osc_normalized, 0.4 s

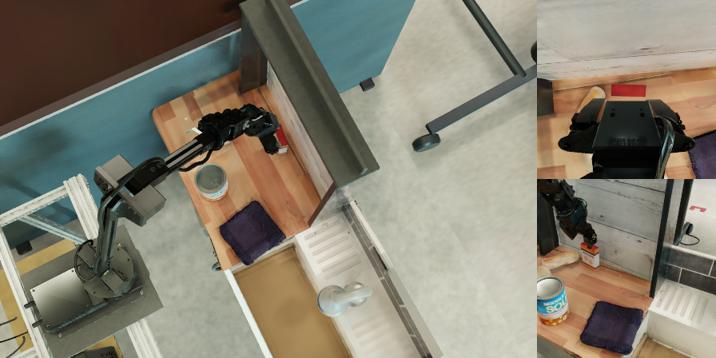R 405 106 203, 41 -5 -91, -15 -99 -2, 48. Camera 222 -214 1353, 11 20 -97, 88 -47 1

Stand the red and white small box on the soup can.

[0.013, 0.000, -0.021, 0.000, 0.000, 0.000, -0.99]
